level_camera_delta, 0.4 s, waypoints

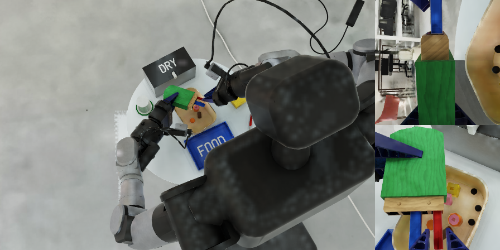R 61 1235 458, -70 71 5, 39 32 87, 18. L -36 1254 465, 54 30 79, -1 94 -34, 24. Camera 1377, 0 96 28, 100 0 0

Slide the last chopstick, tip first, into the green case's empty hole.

R576517458547504509501 L500500500500500500476
